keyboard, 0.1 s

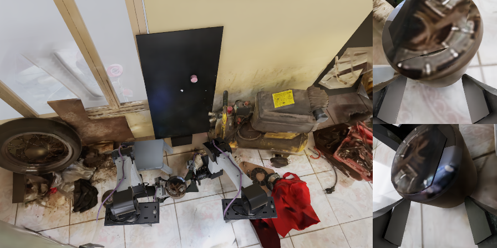R 13 1351 305, -92 29 -26, -7 52 85, 86. L -99 1363 284, 92 35 20, 14 21 -97, 87. Camera 1413, 1 89 46, 100 -1 0

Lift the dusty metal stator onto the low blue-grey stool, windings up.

-
